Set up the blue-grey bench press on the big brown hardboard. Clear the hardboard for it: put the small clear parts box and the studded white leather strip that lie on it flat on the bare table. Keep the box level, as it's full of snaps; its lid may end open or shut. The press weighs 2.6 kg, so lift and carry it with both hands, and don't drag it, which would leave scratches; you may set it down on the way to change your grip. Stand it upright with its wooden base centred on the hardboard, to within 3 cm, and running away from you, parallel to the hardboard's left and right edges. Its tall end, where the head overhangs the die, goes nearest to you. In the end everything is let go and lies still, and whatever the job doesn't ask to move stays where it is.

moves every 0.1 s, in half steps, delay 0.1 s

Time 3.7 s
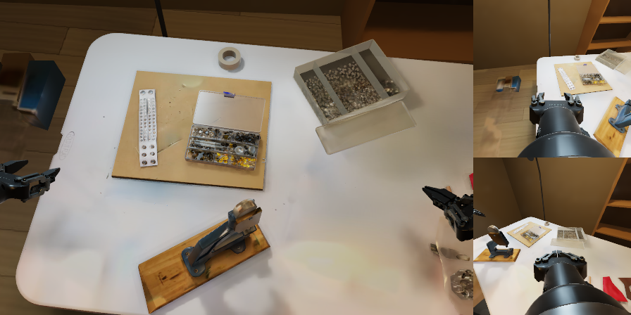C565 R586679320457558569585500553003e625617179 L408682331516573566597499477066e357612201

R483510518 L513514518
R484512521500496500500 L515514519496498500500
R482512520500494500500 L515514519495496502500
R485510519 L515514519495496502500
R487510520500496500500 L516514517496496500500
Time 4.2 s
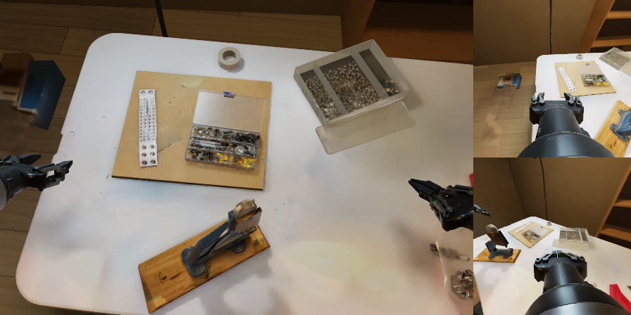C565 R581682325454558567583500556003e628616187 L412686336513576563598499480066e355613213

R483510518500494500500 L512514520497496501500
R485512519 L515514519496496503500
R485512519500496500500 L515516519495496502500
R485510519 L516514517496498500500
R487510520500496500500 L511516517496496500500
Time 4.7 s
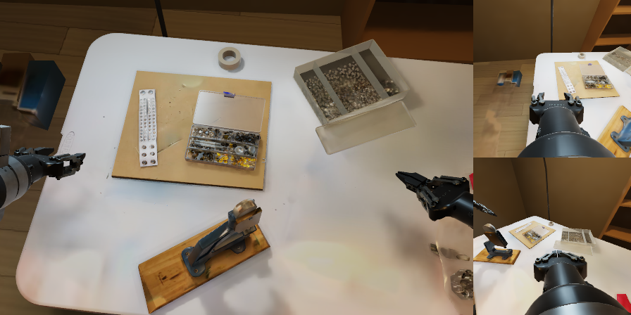C565 R577684330451558566580500559003e631615195 L416689342511579561599499484066e355614225

R485512519500494500500 L513516518496496500500
R485512519 L515516519495496502500
R485512519500496500500 L513516518495496502500
R484514517500494500500 L513516518
R486514518 L511516517496496500500
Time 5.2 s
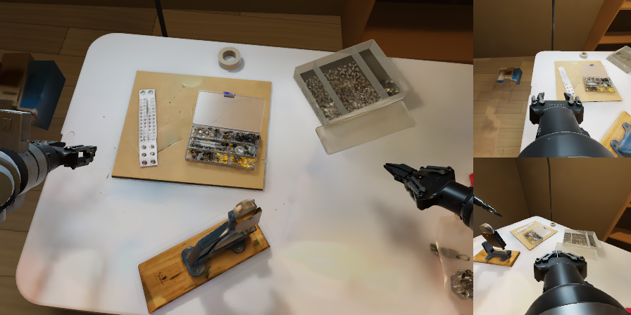C565 R572687335448557564578500563003e633613204 L420692347508581558599499487066e356615236

R486514518498496499500 L513518518496496500500
R483514518500494500500 L515516522496498500500
R485514519 L513518518495496502500e510488544
R487516516498496499500 L511514517496496500500e511484540
R484514517 L512510520497496501500
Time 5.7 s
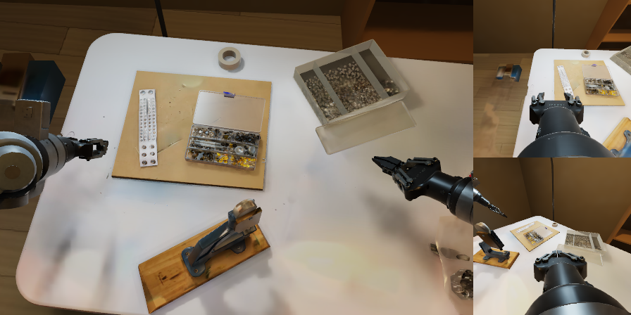C565 R568690340446557562575500566003e634612213 L424697351507583555600498491066e358614246

R485512519500496500500 L510510524
R486514518 L514514521496498500500
R488514518498496499500 L511518517494496499500
R486514518 L510516519495496502500
R486512518500496500500 L510514519
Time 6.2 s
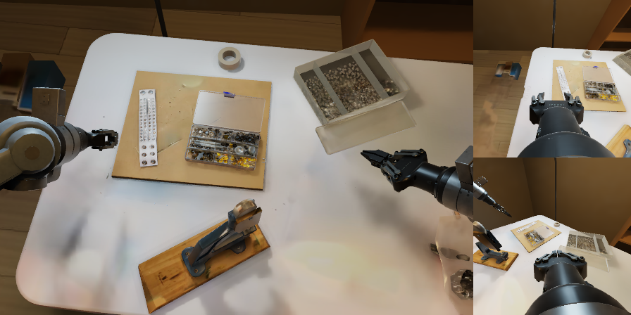C565 R564692345444557559573500569003e634611222 L427699357505585552600498494066e361613256

R484514517500496500500 L514514521497496501500
R486516518500496500500 L513516518496494500500e519486537
R485514519500496500500 L513516518e520482538
R488514518498496499500 L508510523497498501500
R486514518 L512512520496496500500
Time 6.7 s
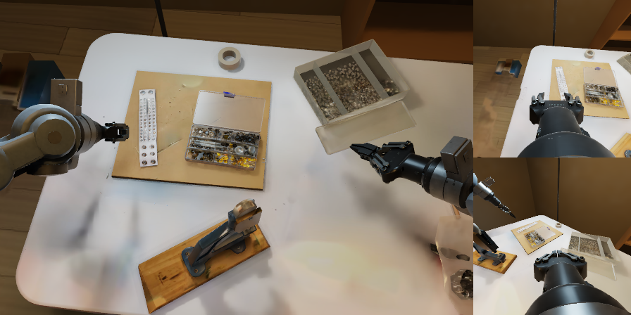C565 R559695350441557557570500571003e633610231 L431703362503587550600498497066e366612265

R485514519500496500500 L513512523497496501500
R485514519 L511514522496496503500
R487514520500496500500 L512514520495496502500
R488512518 L512512520
R487510520500496500500 L511512522497496501500
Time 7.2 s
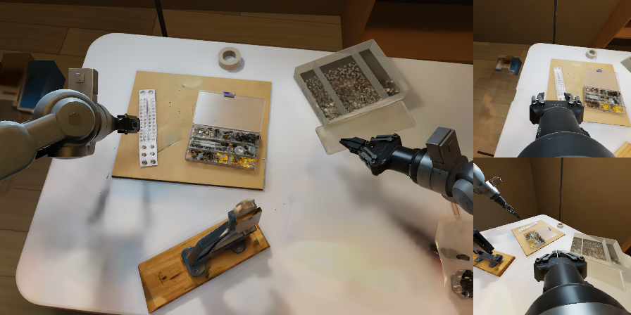C565 R555698354439557555567500574003e631610240 L435706367501588547600499500066e371612274

R485510519 L514514521496496500500e526490532
R484510521500496500500 L515512524496496500500e526488532
R485512519 L508512523
R487510520501496498500 L508512523497496501500
R487512520 L509516516496496500500
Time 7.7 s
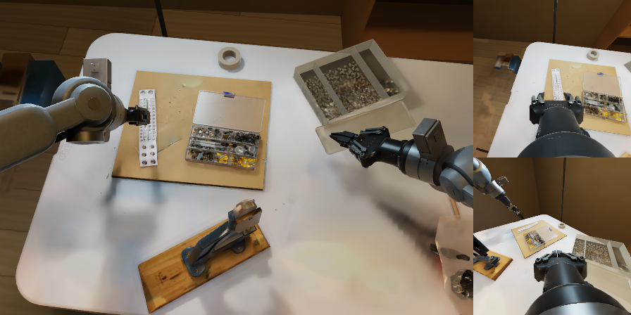C565 R551701359437557553565500576003e628611248 L439710372500590544600498503066e377611281

R486510522500496500500 L510516519496496500500
R484512521 L510516519496496500500
R485510524500496500500 L510516519497496501500e529494527
R487510520 L508514518497496501500e526492523
R489510521500496500500 L506516514497496501500
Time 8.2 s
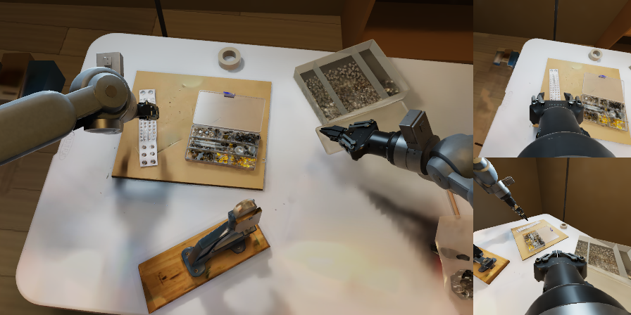C565 R546704365435557551562500579003e625613256 L443714377499592540600499507066e384612288

R485512519 L502518513497496501500
R485510524501496498500 L503524506495496502500
R486510522 L503522506496496500500
R487510520502496501500 L501520507496498500500
R486512518 L500518504
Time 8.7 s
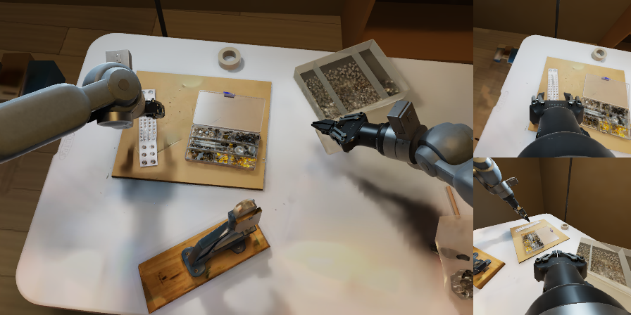C565 R542707369434557548559500581003e621614263 L444719379497593537599499510066e389613291

R487512520500498500500 L501518503497498501500
R483510523500496500500e478498533 L500518500
R485510524e475496534 L498518499497498501500
R491510520499496497500 L496518498
R490510519 L498512499
